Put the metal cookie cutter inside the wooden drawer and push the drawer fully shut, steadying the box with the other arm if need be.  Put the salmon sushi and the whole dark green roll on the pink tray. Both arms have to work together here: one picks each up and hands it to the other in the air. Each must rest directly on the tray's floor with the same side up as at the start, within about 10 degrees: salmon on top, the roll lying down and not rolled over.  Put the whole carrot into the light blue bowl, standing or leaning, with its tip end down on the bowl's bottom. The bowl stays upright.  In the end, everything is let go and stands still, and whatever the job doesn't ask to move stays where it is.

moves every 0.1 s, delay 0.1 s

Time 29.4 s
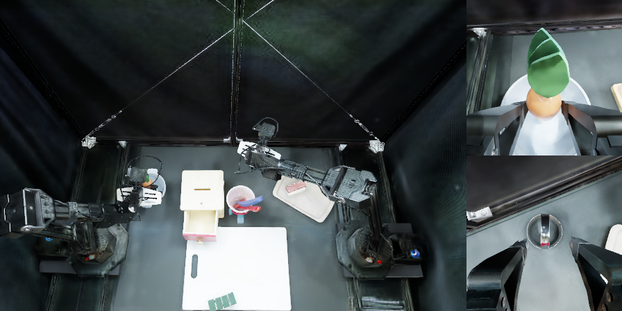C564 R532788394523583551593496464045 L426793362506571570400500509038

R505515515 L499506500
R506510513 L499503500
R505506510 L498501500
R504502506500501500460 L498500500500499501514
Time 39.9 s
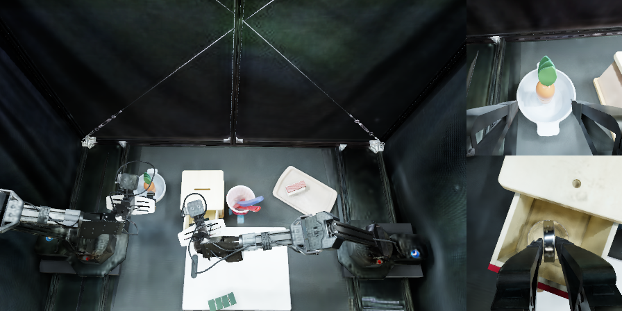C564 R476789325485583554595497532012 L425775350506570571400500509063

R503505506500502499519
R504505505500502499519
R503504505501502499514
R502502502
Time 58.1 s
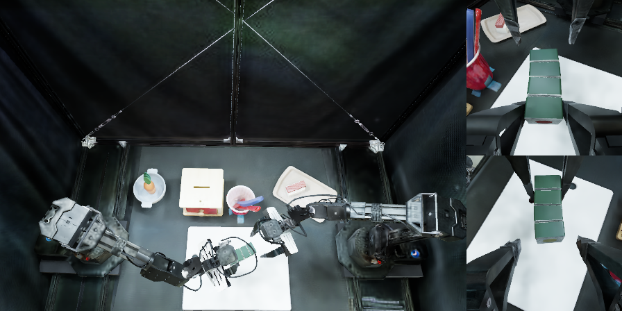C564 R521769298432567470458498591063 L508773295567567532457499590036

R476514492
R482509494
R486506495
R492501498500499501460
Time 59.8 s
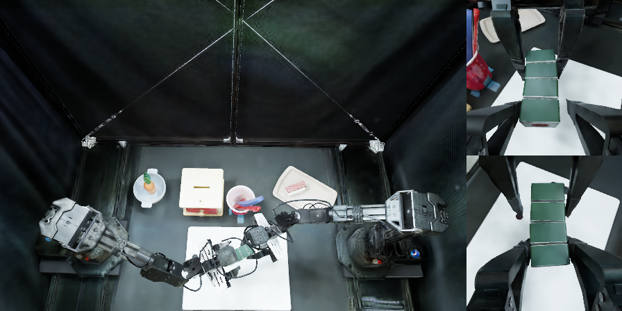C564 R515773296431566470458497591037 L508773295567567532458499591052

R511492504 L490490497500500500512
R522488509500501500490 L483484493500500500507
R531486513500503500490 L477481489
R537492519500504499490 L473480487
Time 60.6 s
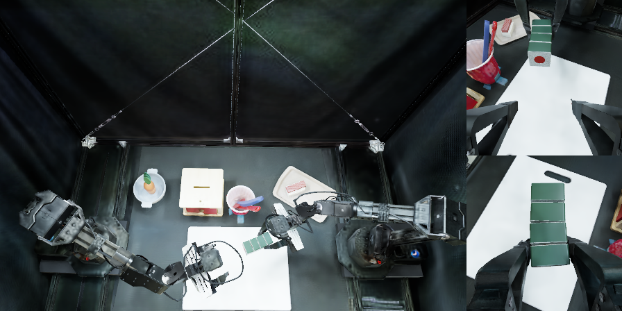C564 R531767305429565473462497592037 L496759289568567532457500591063

R536511524500503499490 L480489492
R535513524499504498490 L487496496
R534514524498504498490 L492501499
R533516524498503498490 L495504500
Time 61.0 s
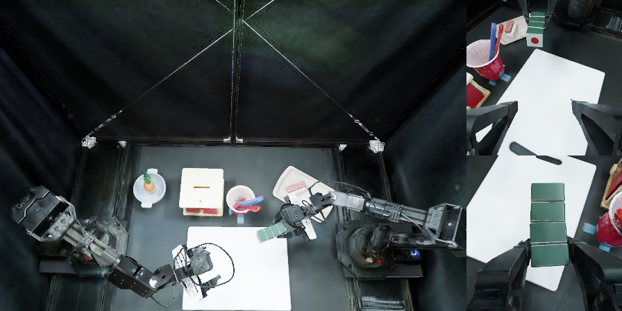C564 R543770315429566476464496593037 L492755287567567532457500590063

R533516524498503499490 L496505499
R532516523498503499490 L497504499
R532517522497503499490 L497504500
R531519522497502498490 L497504500
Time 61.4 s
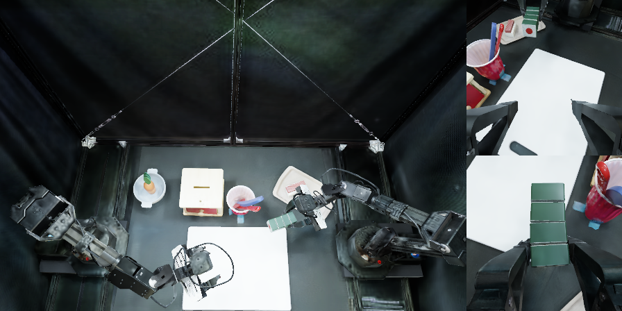C564 R553774325428565478466494594037 L492756287567567532458499591063

R531521520496502498490 L498502499
R531522520496501498490 L499502499
R531521520496501498490
R530520520496501499490
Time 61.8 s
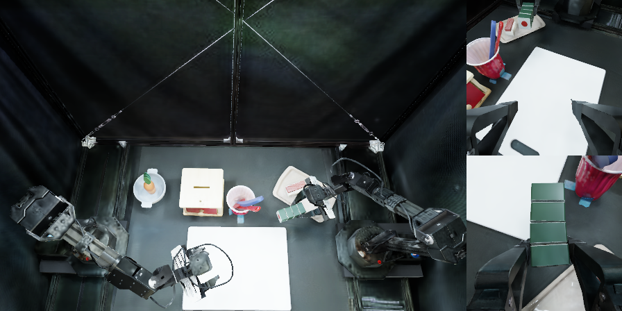C564 R561779333428566478467495594037 L491756287567567532458499591063

R529519520496501499490
R528517522497501499490
R528517523
R528517523
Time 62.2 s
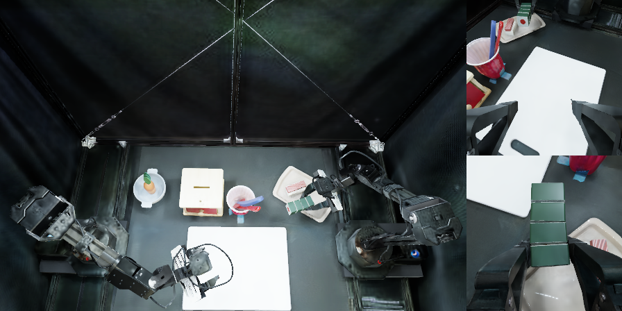C564 R571785341429566477467496594037 L491756287567567532458499591063

R528516522
R528516521
R529516520
R526517516
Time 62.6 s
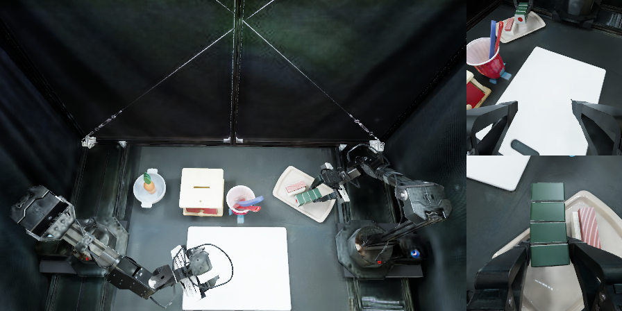C564 R580790350429566477467497594037 L491756287567567532458499591063

R522517513
R514521506
R508525501
R504524498
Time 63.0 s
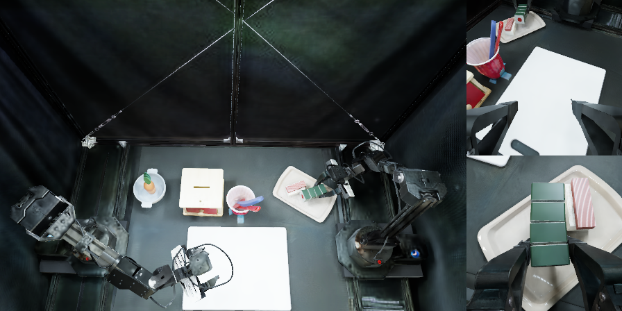C564 R585798355429566477466497594037 L491756287567567532458499591063

R502521497
R502514497
R502509496
R501505496
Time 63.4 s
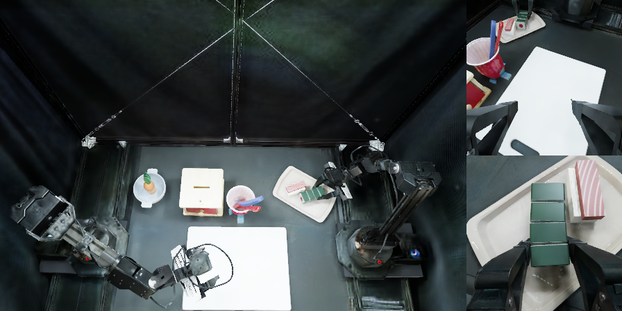C564 R585803355429566477467497594037 L491756287567567532458499591063

R501502496
R502501496498500501515
R502501496498500501515
R502500495498500501511
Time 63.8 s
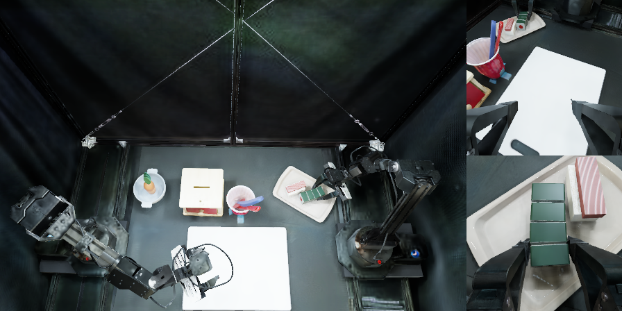C564 R585804355429566477467497594050 L491756287567567532458499591063

R501500494
R501500495
R501500495
R501501495
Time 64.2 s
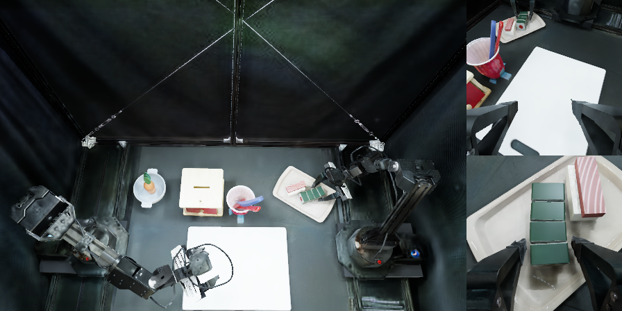C564 R586803355428566476467498594050 L491756287567567532458499591063

R502493497
R504484499
R506471501
R507462503
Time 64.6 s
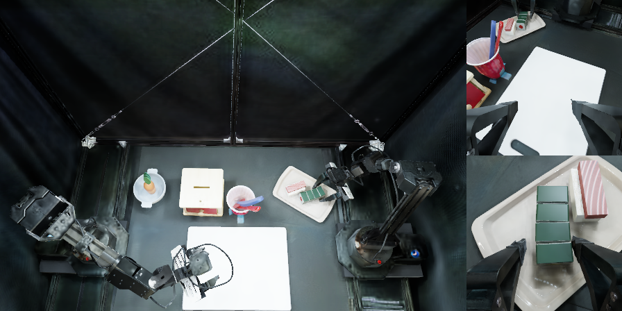C564 R587799354428565475466500594050 L491756287567567532458499591063

R504471504
R503472506503500499513
R502471505502500499513
R502469506502500500507
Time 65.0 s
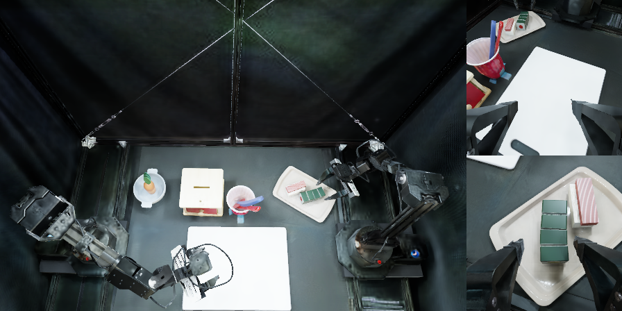C564 R588789353428565474466500594062 L491756287567567532458499591063

R502473507
R501482507
R500485507
R500486506
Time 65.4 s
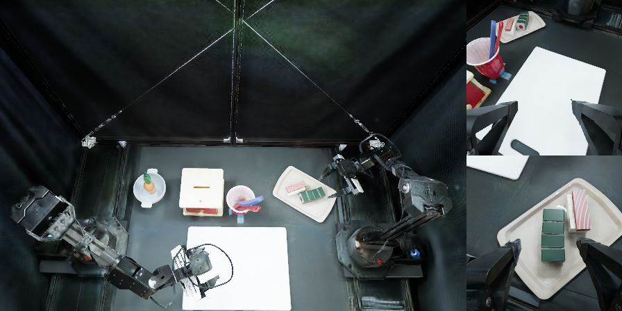C564 R588783354428564474466501594062 L491756287567567532458499591063

R500485506503501499500
R500486506503501499500
R500487507
R500487506
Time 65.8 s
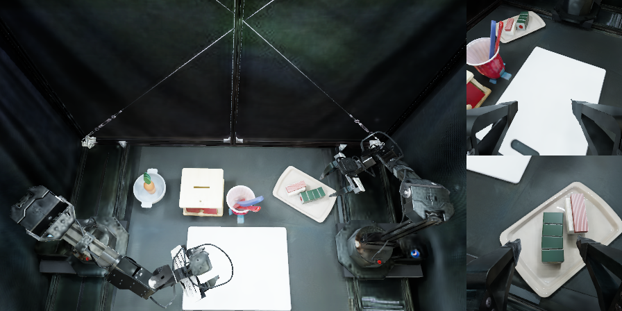C564 R588779353428565474466500594062 L491756287567567532458499591063

R500487506
R500489506
R500492506
R500495507
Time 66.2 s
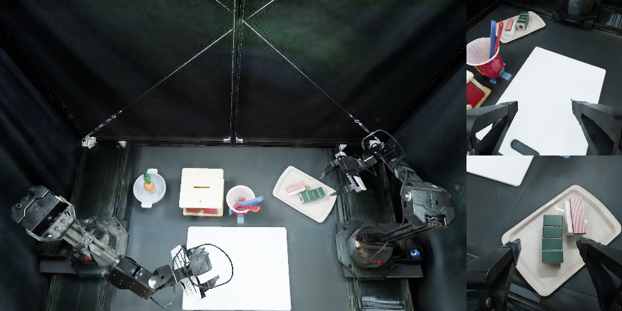C564 R588777353428565474466500594062 L491756287567567532458499591063

R500496506
R500496507
R500496506
R500498503
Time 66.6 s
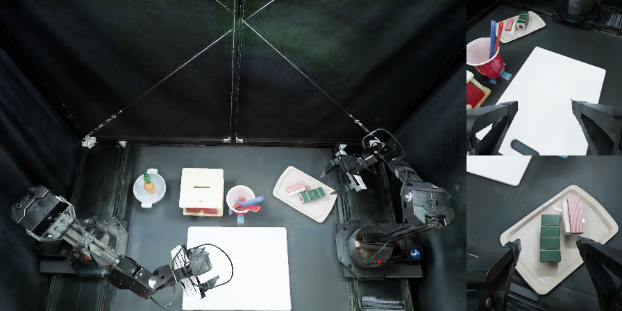C564 R588777355429566476467499594062 L491756287567567532458499591063

R500499502
hold
hold
hold
